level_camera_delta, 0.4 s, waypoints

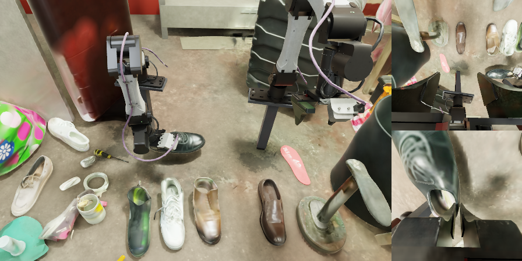R -169 901 729, 39 90 19, -28 31 -91, 9. L 324 517 505, 1 92 -40, -100 0 -1, 87. Camera 1019, 0 74 67, 100 0 0

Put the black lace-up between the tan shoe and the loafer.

R590452444504549502491 L500500500500500500501
